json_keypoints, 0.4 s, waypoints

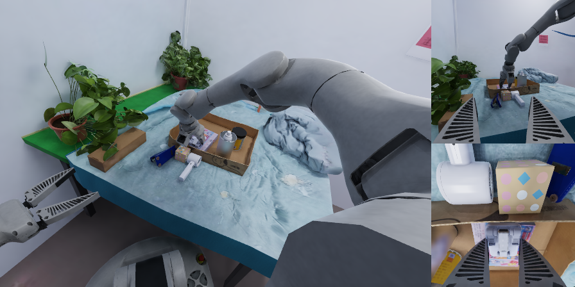R 571 -277 59, 42 -38 -82, 68 73 1, 64. L 285 158 169, 57 -82 0, -82 -57 0, 110. Base. Head -24 41. Camera -110 0 632, 68 -40 -61, -35 -91 20
{"right": {"points": [520.2, -231.0, 157.8, 542.5, -308.0, 59.1, 599.7, -246.4, 59.8]}, "left": {"points": [216.9, 256.3, 169.1, 232.2, 120.8, 169.0, 338.6, 194.7, 169.2]}, "base": [0.0, 0.0, 0.000], "head": [-0.420, 0.718]}

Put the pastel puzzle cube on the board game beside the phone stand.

{"right": {"points": [520.5, -231.1, 158.0, 536.7, -314.5, 59.1, 605.9, -240.0, 59.9]}, "left": {"points": [216.9, 256.2, 168.8, 232.3, 120.7, 168.7, 338.6, 194.8, 169.1]}, "head": [-0.420, 0.716]}
